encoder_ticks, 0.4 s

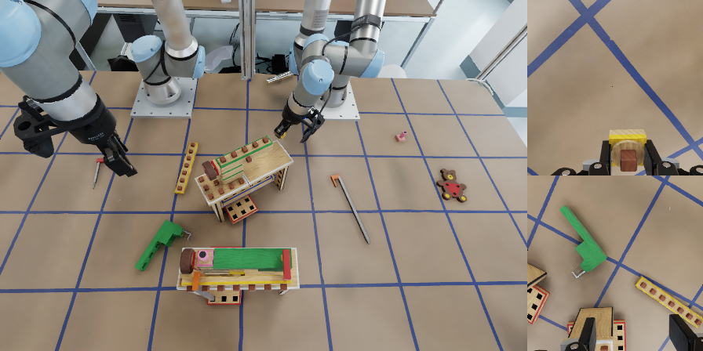R joints 86 -82 83 -90 -87 56, 558 -259 328, -2 4 -100, -86 -51 0, 66. L joints -100 -81 -135 -62 77 -60, 277 130 102, -19 -20 -96, 78 -62 -2, 30. Camera 869 24 809, -50 5 -87, 2 100 4
3032,1115,2989,1023,1053,2688,66,914,1123,510,1348,2923,1366,30

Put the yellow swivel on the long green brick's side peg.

3059,1120,2978,1040,1070,2715,66,932,1132,559,1252,2908,1364,0
